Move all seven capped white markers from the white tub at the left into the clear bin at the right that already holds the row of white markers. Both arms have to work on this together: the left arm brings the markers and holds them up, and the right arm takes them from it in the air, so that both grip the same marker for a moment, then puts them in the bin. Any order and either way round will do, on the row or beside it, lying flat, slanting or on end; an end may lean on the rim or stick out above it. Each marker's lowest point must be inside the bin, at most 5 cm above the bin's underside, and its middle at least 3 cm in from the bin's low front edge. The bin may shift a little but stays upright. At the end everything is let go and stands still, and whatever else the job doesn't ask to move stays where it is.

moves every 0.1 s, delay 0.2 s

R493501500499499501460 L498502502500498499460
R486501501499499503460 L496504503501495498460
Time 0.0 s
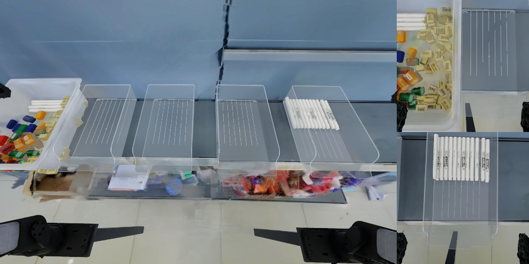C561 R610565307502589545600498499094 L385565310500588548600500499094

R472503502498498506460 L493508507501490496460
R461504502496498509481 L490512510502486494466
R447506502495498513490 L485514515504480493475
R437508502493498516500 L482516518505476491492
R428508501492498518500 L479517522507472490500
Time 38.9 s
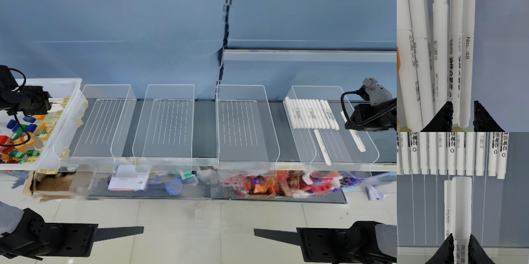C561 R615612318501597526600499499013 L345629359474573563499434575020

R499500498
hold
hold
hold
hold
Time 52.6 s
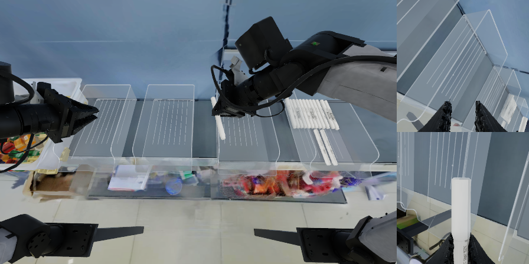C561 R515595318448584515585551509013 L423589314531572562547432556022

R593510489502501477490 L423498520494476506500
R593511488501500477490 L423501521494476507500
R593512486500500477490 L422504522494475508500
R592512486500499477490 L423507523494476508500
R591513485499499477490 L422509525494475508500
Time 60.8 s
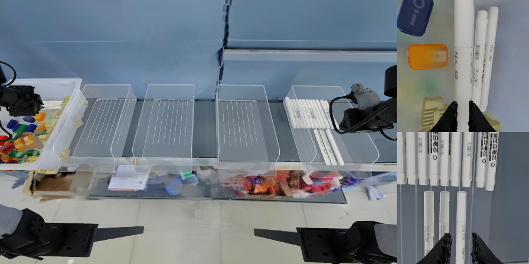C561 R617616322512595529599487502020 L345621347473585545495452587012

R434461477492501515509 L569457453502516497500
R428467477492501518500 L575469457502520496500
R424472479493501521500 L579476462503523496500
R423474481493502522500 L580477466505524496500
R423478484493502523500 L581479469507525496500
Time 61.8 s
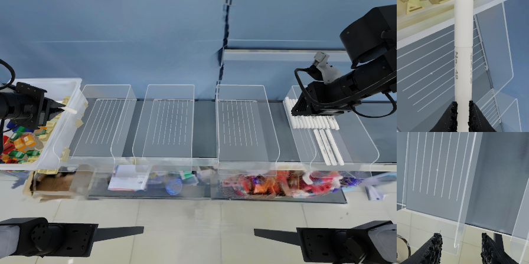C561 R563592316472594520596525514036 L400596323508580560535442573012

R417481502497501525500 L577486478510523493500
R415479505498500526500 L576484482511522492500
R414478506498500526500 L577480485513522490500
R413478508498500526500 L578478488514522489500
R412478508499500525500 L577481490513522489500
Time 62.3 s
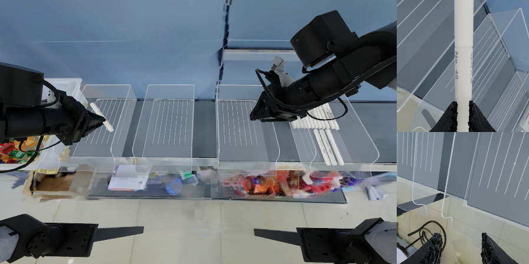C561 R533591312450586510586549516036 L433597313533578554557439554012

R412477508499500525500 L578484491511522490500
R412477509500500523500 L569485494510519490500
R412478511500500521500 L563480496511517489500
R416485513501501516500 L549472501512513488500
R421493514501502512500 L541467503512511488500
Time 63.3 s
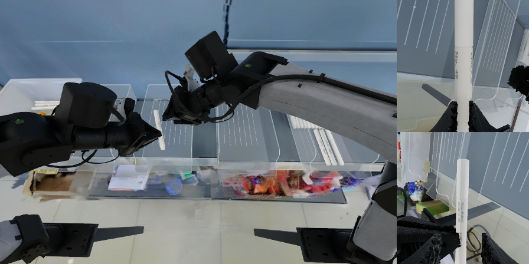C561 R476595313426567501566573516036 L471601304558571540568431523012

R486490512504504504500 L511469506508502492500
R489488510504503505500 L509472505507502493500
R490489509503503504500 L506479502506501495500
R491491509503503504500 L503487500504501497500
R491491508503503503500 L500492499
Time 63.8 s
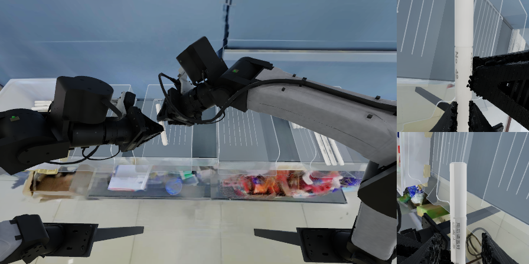C561 R472596314425566502566574516036 L473596306562566542565426519012

R492493507503502503500 L498494500
R494495505502502502500 L498497500
R497498502
L498502500
L499502500
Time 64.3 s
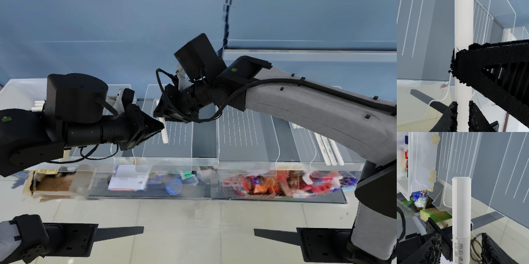C561 R470594316423564505564575516036 L474593305564563544563424516012

L498502500
L499502500
L499502500
L499502500
L499502500
L499502500
L499502500
L499502500
L499502500
L499502500
L499502500
L499502500
L499502500
L499502499
R501500500500500500472 L500502499
R501500500500500500472 L500502499
R500500500500500500486 L499502500
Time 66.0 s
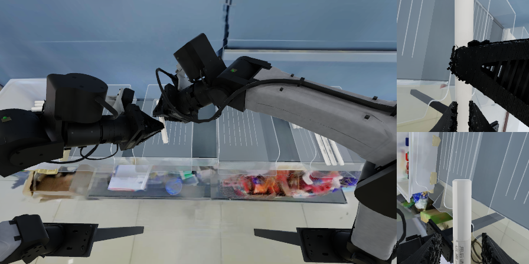C561 R470594316423564506564575516029 L474593305564563544563424516012

R500500500500499500495 L499502500
R500500500500499500495 L499502499
L500502499
L499502499
L499502500
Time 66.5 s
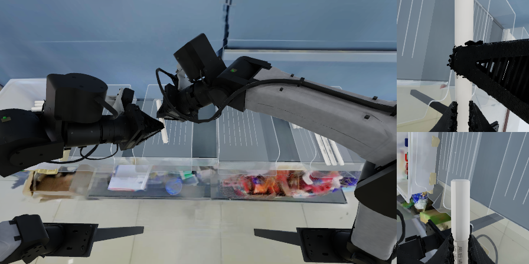C561 R470594316424564506564575516013 L474593306564563544563424516012

L499502500
L500502499
L500502499
hold
L500502499499500500514
L500501499499500500510
L500501499499500500506
R501500498
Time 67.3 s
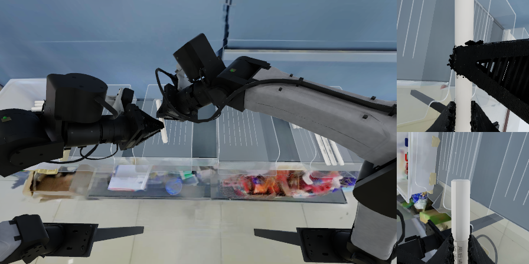C561 R470594316424564506564575516013 L474593306564563544563424516019

R501501499
R501501499
R508501499500500498490 L494498498
R514502499500501496490 L489494496499498500500
R527502498500502492490 L475491496498495501500
R540502498501502489490 L462489497497491501500
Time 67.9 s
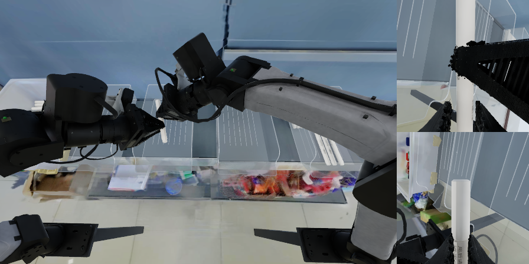C561 R470594316423564506564575516013 L473592305564563544563424516022

R559500499502504484490 L444493502495485503500
R573494501504505482490 L433499505493481504500
R583488502505506480490 L425504508492477506500
R588490500506506478490 L422509509490475506500
R591496498505506475490 L421511510489474507500
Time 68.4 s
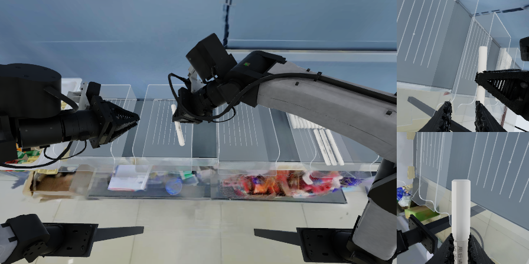C561 R486596316434575506575564515013 L453585308555563555558424528022

R593503496504505473490 L421513510489474506500
R593506495503505472490 L422512511489474506500
R595506494503505472490 L423509512491474506500
R596505492503505472490 L425506513492475506500
R596504491503504472490 L426502516493476506500
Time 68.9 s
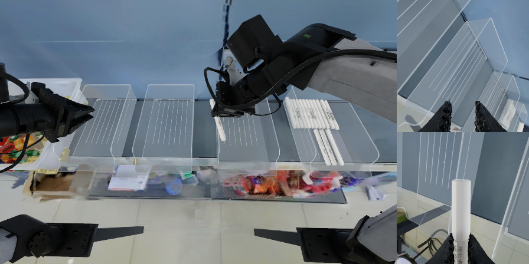C561 R515596318456589513590543512013 L421589314529572564546431557022

R596503491503504473490 L426501519493476506500
R595504491503504473490 L425504522493476506500
R596505490502504472490 L425508522493476507500
R595505489502503472490 L425509523493476507500
R594505489502503472490 L425512526494476507500
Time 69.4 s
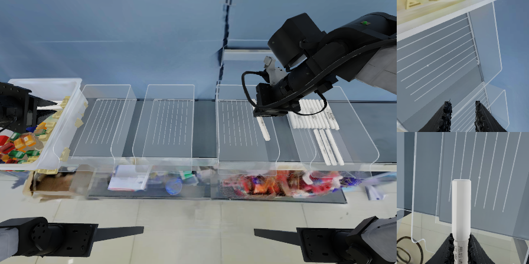C561 R545597320481596519598518508013 L391592321503578563524438575022

R594505488502503473490 L425513530495476507500
R593506488502503473490 L430521536497478507500
R592506488502502473490 L434528541498479507500
R590507490502502474490 L443537544500483507500
R587507493503501475490 L448543546502485507500
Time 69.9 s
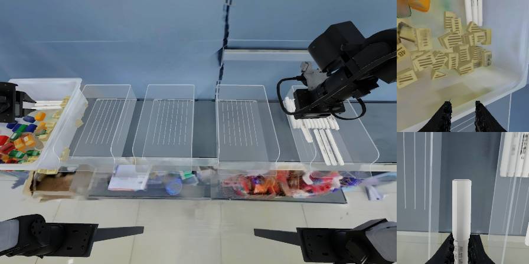C561 R574601319505598521600495503013 L368601329485584552506448585022

R582508497504501477490 L454544547503488506500
R576508498505500479490 L457543547504490506500
R564508500505500483490 L462535544505492506500
R554507500505499485490 L466528539506494506500
R540504501505499488490 L472518531505495505500
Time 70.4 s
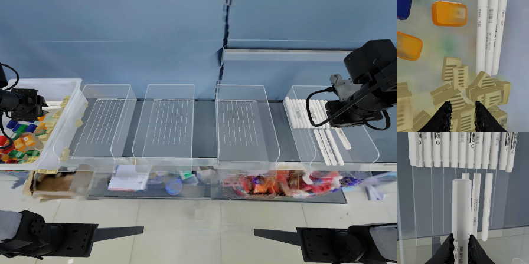C561 R605608317527594519596472500013 L353625344477586545496453588022

R530503500504499491490 L476512526505496505500
R521498499504500492490 L481505518504496504500
R515496497504501493490 L484502512502496504500
R511495494503501494490 L486501509501496503500
R511495492502502494490 L487501507501496503500
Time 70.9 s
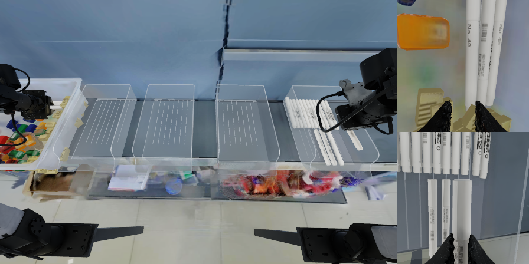C561 R613611320531592522595468502013 L349631350475584549495449586022

R511495492502503494490 L487503506500496503500
R511495492502503494490 L488504505500496503500
R510495493501503495490 L490504504500497502500
R507496496501502497490 L493502502
R504498498 L496499502
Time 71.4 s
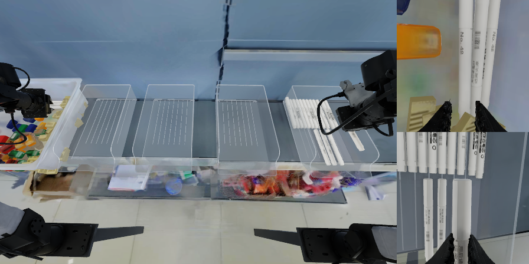C561 R614611319534591523594465502013 L347631352472583548495448585022

R502500498 L498499502
hold
hold
L502501499
L501501499
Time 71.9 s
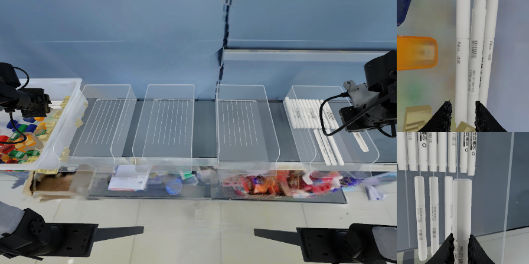C561 R616610318536590523593463500013 L346631352471582549494448585022

hold
R503510500 L499505502
R507519500 L498508504
R512532500 L497511506499501500500
R514538503 L496510507
R515543507 L496507507
R514547511502497501490 L496505506
R511546512501497502490 L496503505
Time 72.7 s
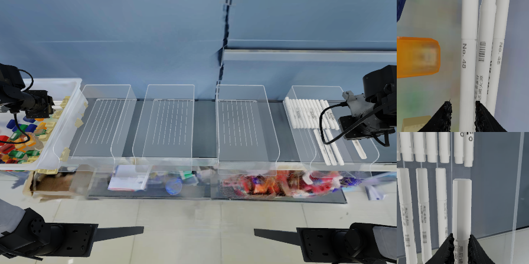C561 R621619315538590521592461498013 L345635354471583547494449586022

R509543512501496502490 L497503505
R505531513502496503490 L497503505
R503524512502497503490 L498503504
R499516511502497503490 L499502503
R496513508501497503490 L499502501
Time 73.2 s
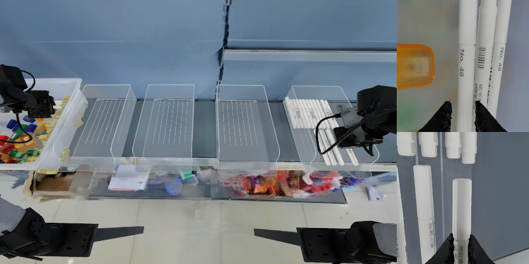C561 R627633316539589522592461498013 L344637355471583548494448585022

R495512504499497503490
R494512502498497503490
R494512501498498504490
R494512501497498504490
R495511501498498503490
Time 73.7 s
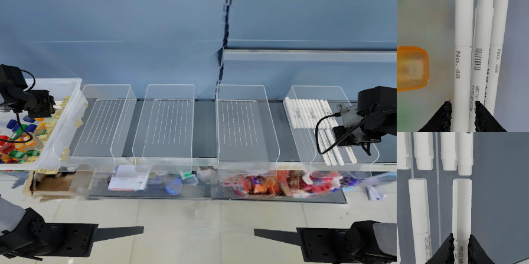C561 R628633317539589525592460497013 L344637356471583548494448585022

R496507500498498502490 L501502499
R498502501 L501502499
L501502499
L501502499
L501502499
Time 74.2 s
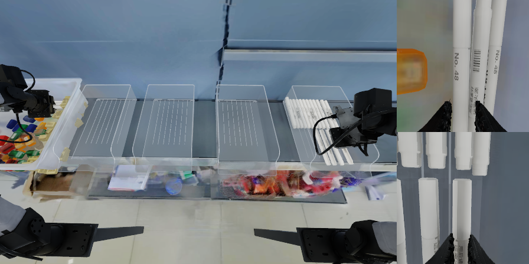C561 R626636317536590523593463500013 L343637356470582548495448585022

L501502499
L501502499
L501502499
L501502499
L501502499
L501502499
L501502499
L501501499
L501501499
L501502499
L501501499
L501501499
L501501499
R500499501500501500514 L501502499500500499494
R500499501500501500508 L501503499500500499494
R500499501500501500506 L501503499
L501502499
L501502499500500500491
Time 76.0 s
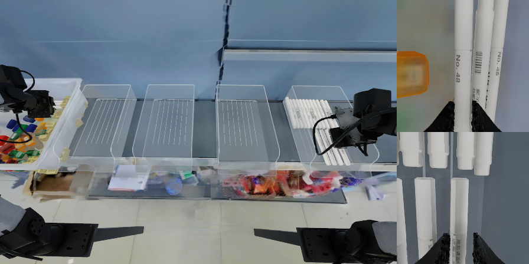C561 R626637317536590523593463500021 L343637356471583548494448585017

L501502499500500500491
hold
hold
hold
R500495498 L500495499500500500504
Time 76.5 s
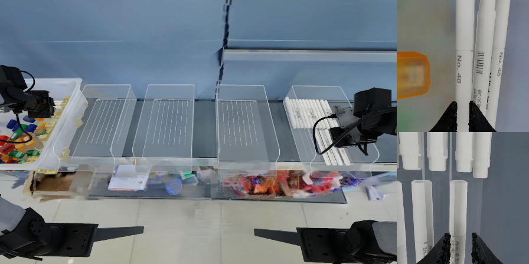C561 R626636318536590524593463500021 L343637356471583548494448585012

R500489498 L499489499
R498475498 L498474498
R496463497 L498459497
R490446496 L503437490500501500500
R485432494 L508416485
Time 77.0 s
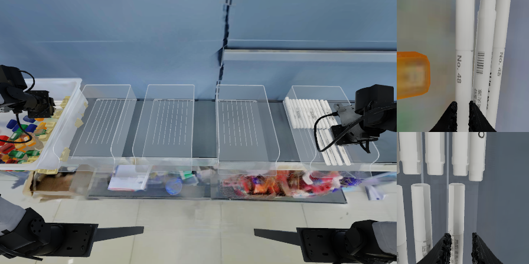C561 R627634319536591523593463500021 L343637355471583547494449586012

R473427491500500500500 L520401475505504501500
R466429486498500502500 L530399468507507502500
R452444480494500508516 L543412458506510501500
R442455476492500513516 L553433449503512499500
R432468474491499518509 L568456449501517497500
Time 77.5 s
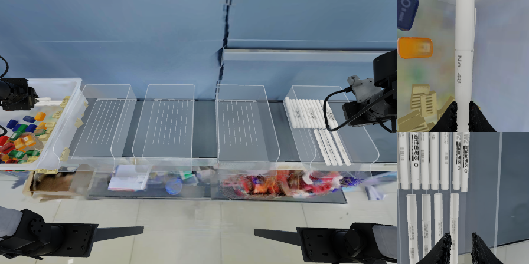C561 R618608324534589529593464500024 L347613348472582550496448585012

R424478474491498522500 L575467453501520497500
R421486475490498525500 L580473459503523497500
R419491477490498527500 L582475464505525497500
R418494480489498528500 L582477468506526496500
R417494482490498529500 L582480470507526496500
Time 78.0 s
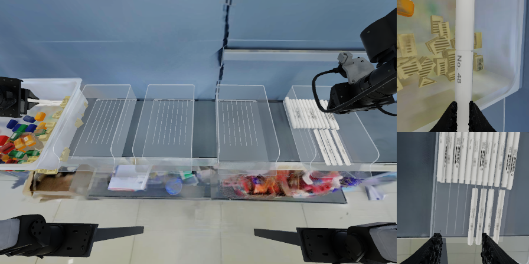C561 R588592321511595528599487507036 L376599331489581557515445582012

R416494484490498530500 L582482471507526496500
R415493485491497531500 L582484471508526496500
R414493486491497531500 L580484472508526495500
R413492488492496531500 L578484474509525494500
R410489493494496532500 L578483477509524493500
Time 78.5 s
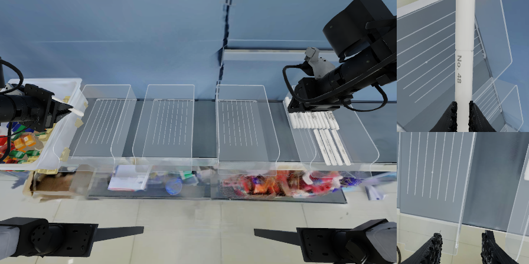C561 R560590317482596520598515512036 L406596322512579560539440570012

R409486497496497532500 L579482480511523492500
R408484500497497532500 L579480483512523491500
R407482501498497533500 L579479485512523490500
R406482503499496532500 L578480488512522490500
R406481503499496532500 L579482490511522490500
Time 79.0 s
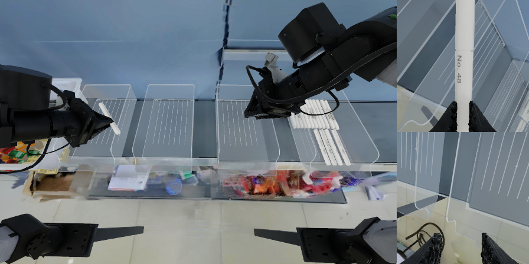C561 R529590313453588511588545513036 L439597311538576554559436549012

R406482505499496529500 L571481492511520490500
R407481506500496527500 L564476495511518489500
R411486508501497522500 L551470499511514489500
R416492508502498516500 L543466501511512489500
R430499508502499512500 L530463504511508489500
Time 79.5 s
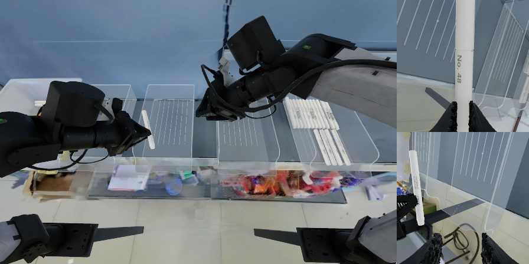C561 R496590313432573506573567514036 L464602305554573542568433529012

R442505507503499509500 L520464505510505490500
R461506507503500507500 L514466505509503491500
R472503509503501506500 L512468504508503492500
R481496508504501506500 L512468504508502492500
R486491507504500506500 L511469504507502493500
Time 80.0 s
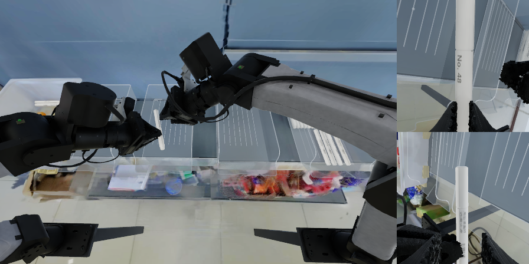C561 R474596314426568503567573513036 L471601305559570540568430523012

R489489505505499505500 L510471503507502493500
R490490504504499505500 L506478502505501495500
R490493503504499505500 L502487499503501497500
R491495502503499504500 L500491498
R492496501503499503500 L499493499
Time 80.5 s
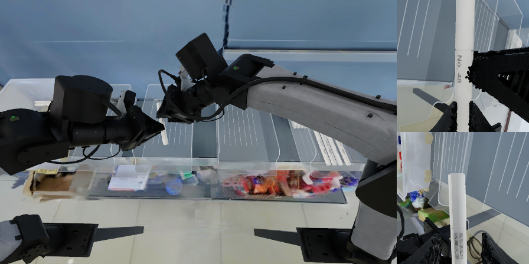C561 R472595315425567505566574513036 L474595306563565543564426518012

R495499501502499502500 L499496500
R497499501
R499499501
hold
hold
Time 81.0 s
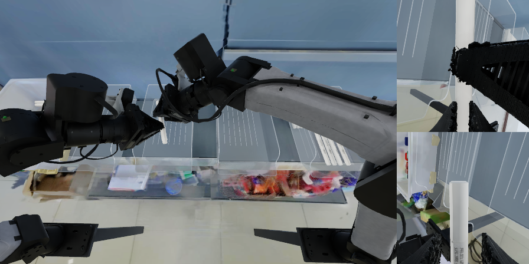C561 R470594316423564506564575515036 L474593306564563543563424517012

hold
hold
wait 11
R501501500500500500472
R501501500500500500472
R501500500500500500486
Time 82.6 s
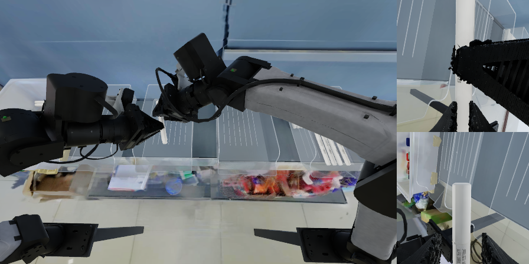C561 R470594316423564506564575516029 L474593306564563543563424517012

R501500500500500500495
R501500500500500500495
R501500500500500500495
hold
hold
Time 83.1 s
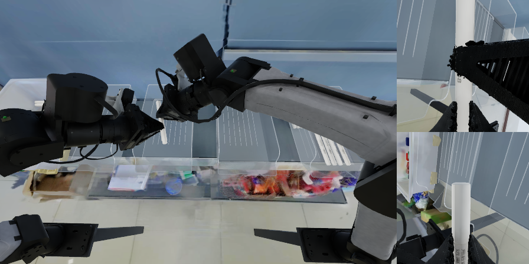C561 R470594316423564506564575516013 L474593305564563543563424517012

hold
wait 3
L501500500500500500514
L501500500500500500510
L500500500500500500506
R499496500
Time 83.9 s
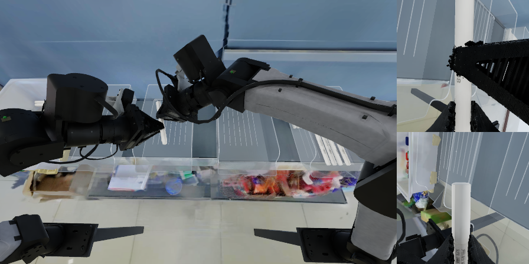C561 R470595316423564505564575515013 L474593305564564543563425517019

R499496500
R499496500
R506496500501500499490 L495497498500499500500
R511496500501500498490 L489494496
R523497500501501495490 L474491496499495501500
R534497499501502493490 L460489497498491501500
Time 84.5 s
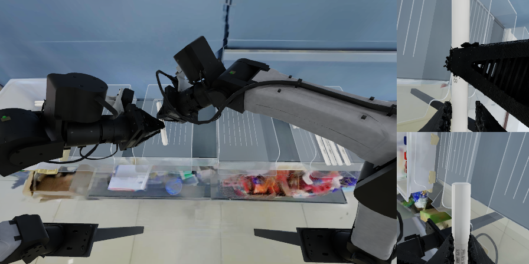C561 R470595315424564505564575516013 L474593305564563543563424517022

R550494501501503491490 L442492501496485503500
R560490503503504490490 L430500503494481505500
R568490503503504488490 L422510506491477506500
R573493501503504486490 L418517507489475507500
R575498499503504484490 L417523507487474508500
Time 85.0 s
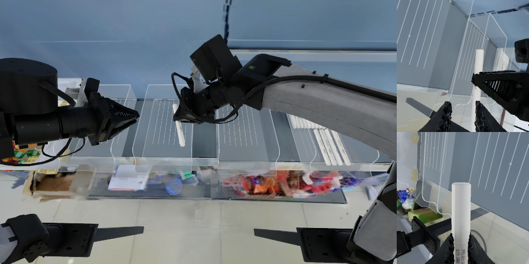C561 R484597316431572507572568514013 L456583308558561554559423524022

R576503498502504483490 L418525506486474507500
R577505497501504482490 L420525507486474507500
R577505497501503482490 L422520507488475506500
R578506496501503482490 L425516509489476505500
R578506494501503482490 L427513512490476505500
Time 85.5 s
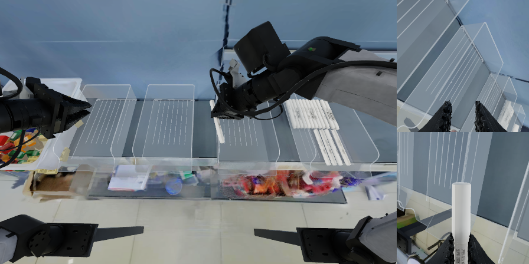C561 R514596318447583515585552511013 L420586316528570565547431555022

R578507493500503482490 L428514515490476505500
R578507493500503483490 L428518516490476504500
R578508493500502483490 L427521518490476504500
R577509492500502483490 L426522520490475505500
R576509492500502483490 L427525524491476506500
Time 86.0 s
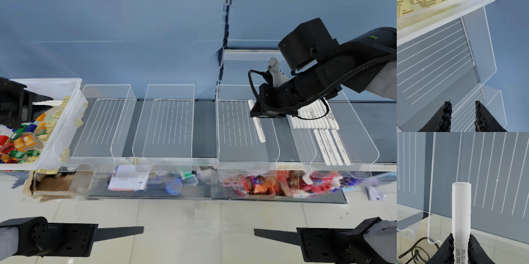C561 R543598319464591520593535506013 L390589323504577564526437573022

R575510491499502483490 L427526527493476506500
R575511491499501483490 L432533533495477506500
R574512491499501484490 L437539538497479506500
R573514491499501485490 L446548542498482505500
R572514492499500485490 L452553544499484505500
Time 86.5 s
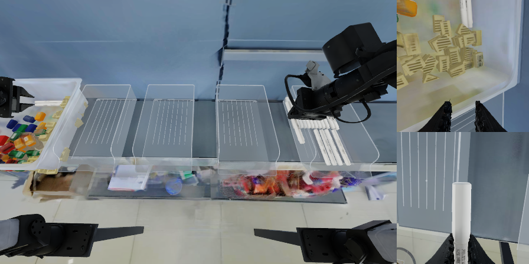C561 R568601320481595524598519501013 L367599333486583554510446584022

R565515493499500487490 L457553544501487504500
R559515496500499489490 L460552543502489504500
R547515498501498491490 L465545536503491504500
R539513502503498493490 L469540531503492504500
R527510503503498495490 L476530522502493504500
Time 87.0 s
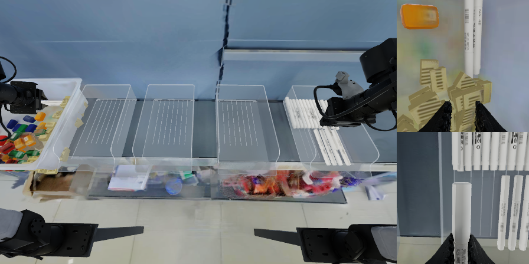C561 R595608318496598521600505497013 L353621348479585549501450587022

R520507504503498497490 L480523517502494503500
R512504504503498498490 L485515508501494503500
R507502503 L488512503500494502500
R504502501 L489511499499494502500
R503502500 L490512498499494501500
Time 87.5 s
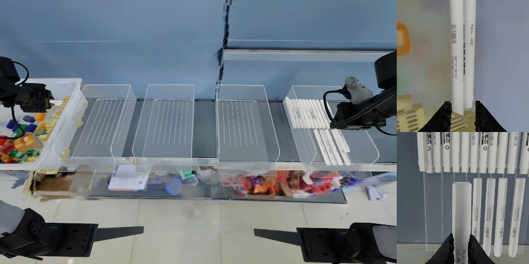C561 R603611319500597523600500499013 L348628356476583551501448585022

R503502500 L491513497498495501500
R503501500 L491513497498495501500
R502500500 L493512496498496501500
L495508497498497501500
L497503498
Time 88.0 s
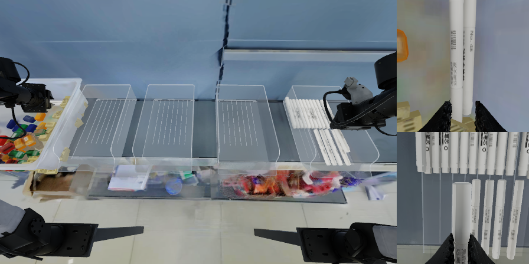C561 R604612319500597524600500500013 L347630357474583550498448585022

L499502498
L500502499
L501502499
L501502499
L501502499
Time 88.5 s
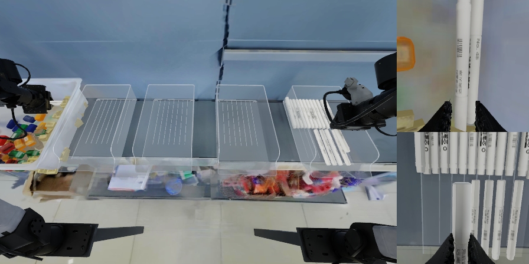C561 R604612319500597524600500500013 L346631356472582549497448585022

L501501499
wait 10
R500509500 L499505502
R500519500 L496509504500502499500
R500532500 L495511506
R500539502 L494509509
R500543506 L496503513503503500500
R500546509 L497498515504504501500
R500544511502501500490 L498498514504504501500
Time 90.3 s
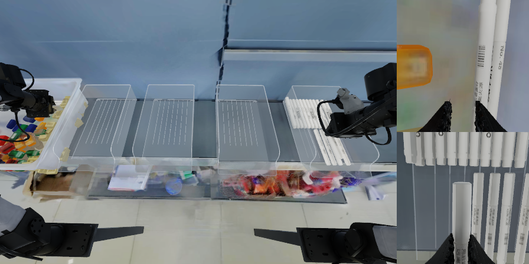C561 R604623316500597523600500500013 L344637355473585546495451587022

R500541510 L498499512503504501500
R500530510 L499501511502504500500
R500523509 L500502511502503500500
R499515508 L501502509501503500500
R499512505 L501501507501503500500
